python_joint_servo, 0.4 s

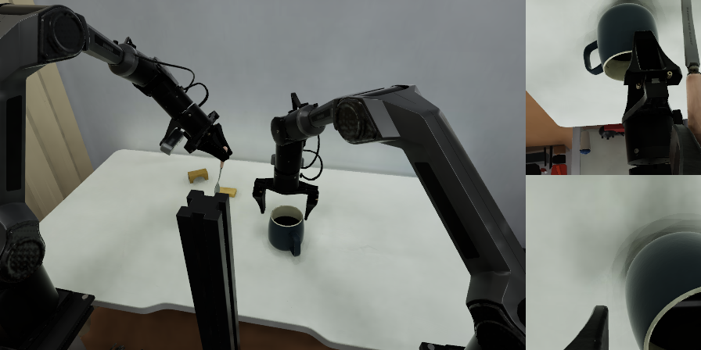R joints 35 146 -107 1 56 36, 381 -22 89, -1 0 -100, -5 -100 0, 99. L joints -5 118 -79 -46 59 -66, 387 122 231, 0 -63 -77, 100 -6 5, 11. Camera -228 -75 622, 81 14 -57, 17 -98 0
right.servo_j([0.608, 2.553, -1.865, 0.018, 0.972, 0.628])
right.gripper.move(0.099)
left.servo_j([-0.090, 2.051, -1.384, -0.795, 1.026, -1.154])
left.gripper.move(0.011)

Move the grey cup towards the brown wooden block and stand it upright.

right.servo_j([0.599, 2.469, -1.839, 0.018, 1.061, 0.618])
right.gripper.move(0.100)
left.servo_j([-0.056, 2.045, -1.328, -0.934, 1.050, -1.097])
left.gripper.move(0.005)
